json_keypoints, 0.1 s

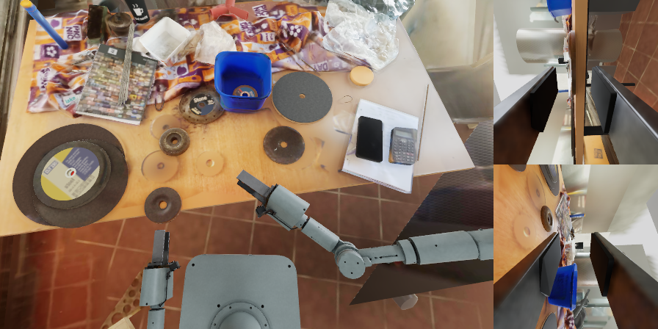R 480 0 146, 59 80 -7, 10 2 99, 32. L 339 243 4, 100 7 -4, -4 -1 -100, 36. Base. Head 0 70. Camera 304 3 754, 34 -2 -94, 1 -100 2
{"right": {"points": [408.9, -96.2, 155.0, 477.5, -0.4, 120.3, 482.8, 0.4, 172.4]}, "left": {"points": [219.5, 234.5, 9.2, 337.8, 243.2, -24.2, 340.3, 243.7, 31.7]}, "base": [0.0, 0.0, 0.000], "head": [-0.001, 1.221]}

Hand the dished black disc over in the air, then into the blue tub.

{"right": {"points": [408.9, -96.2, 155.0, 477.5, -0.4, 120.7, 482.7, 0.4, 171.9]}, "left": {"points": [223.3, 235.4, 10.4, 341.9, 244.0, -21.4, 343.8, 244.1, 33.6]}}
